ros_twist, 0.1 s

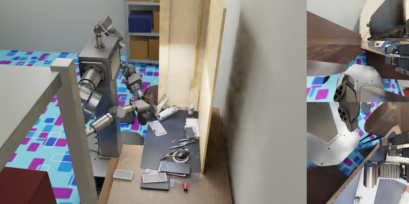R 239 37 33, -12 16 -98, -97 -22 8, 85, tips -59 -51 146, -81 -136 145, -78 -190 142, -6 -90 64. L 185 243 70, 22 -5 -97, 63 -76 18, 105, tips -60 58 143, -83 173 130, -63 202 126, -11 105 33. Camera 494 -1623 1291, -8 82 -56, 99 10 0

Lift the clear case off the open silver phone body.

right_twist: {linear: {x: -0.042, y: -0.028, z: 0.002}, angular: {x: 0.02, y: 0.02, z: 0.00}}
right_gripper: {position: 0.084}
right_thumb: {thumb_x: 0.000, thumb_y: 0.010, thumb_z: 0.004}
right_index: {index_x: -0.008, index_y: -0.013, index_z: 0.003}
right_middle: {middle_x: 0.006, middle_y: 0.010, middle_z: -0.001}
right_ring: {ring_x: 0.000, ring_y: 0.000, ring_z: 0.000}
left_twist: {linear: {x: 0.000, y: 0.000, z: 0.000}, angular: {x: 0.00, y: 0.00, z: 0.00}}
left_gripper: {position: 0.107}
left_thumb: {thumb_x: 0.000, thumb_y: 0.000, thumb_z: 0.000}
left_index: {index_x: 0.000, index_y: 0.000, index_z: 0.000}
left_middle: {middle_x: 0.000, middle_y: 0.000, middle_z: 0.000}
left_ring: {ring_x: 0.000, ring_y: 0.000, ring_z: 0.000}
